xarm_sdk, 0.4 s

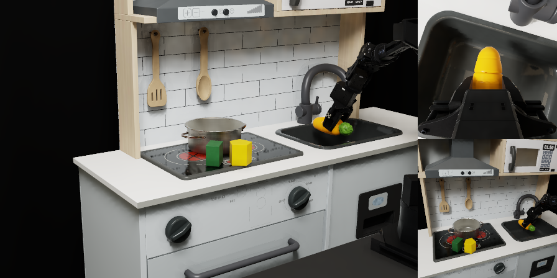R 358 -134 26, 45 11 -89, 25 -97 1, 36. Camera -551 849 355, 79 -55 -27, -58 -82 0
arm.set_servo_cartesian([358.0, -134.2, 26.1, 179.5, -27.7, 14.6])
arm.set_gripper_position(539)

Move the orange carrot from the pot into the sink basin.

arm.set_servo_cartesian([357.3, -136.2, -8.6, 180.4, -27.4, 13.6])
arm.set_gripper_position(0)
